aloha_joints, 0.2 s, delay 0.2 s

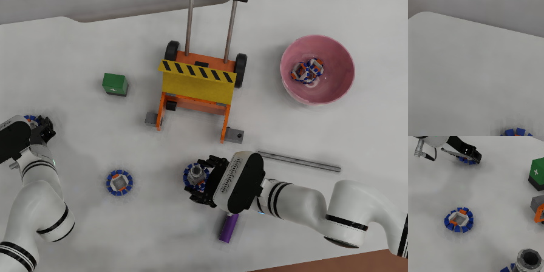R joints 21 99 -147 -91 25 25 14, 310 -7 61, 39 59 -71, 83 -56 0, 51. L joints -25 -110 128 58 16 -47 -90, 469 320 17, 65 29 -71, 41 -91 0, 52. Camera 152 9 975, 25 -4 -97, -15 -99 0
[-0.437, -1.918, 2.227, 1.011, 0.287, -0.818, -1.578, 0.88, 0.361, 1.724, -2.572, -1.593, 0.439, 0.437, 0.237, 0.87]

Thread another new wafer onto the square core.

[-0.379, -1.846, 2.259, 1.234, 0.235, -0.912, -1.500, 0.18, 0.367, 1.724, -2.575, -1.593, 0.441, 0.440, 0.236, 1.00]
